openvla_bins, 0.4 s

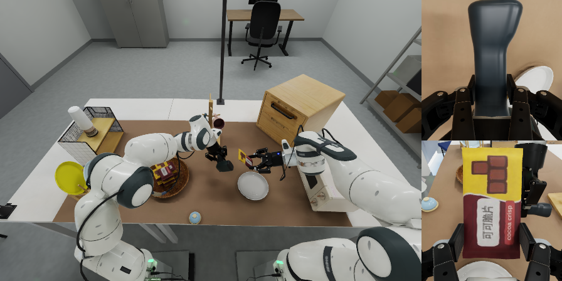R 207 115 894, -90 18 39, 13 -76 64, 66. L 65 123 1052, 42 68 60, 91 -36 -22, 42. Camera 964, -1 -65 -76

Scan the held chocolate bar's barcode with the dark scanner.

128 128 128 128 128 128 77 129 126 126 126 130 125 7
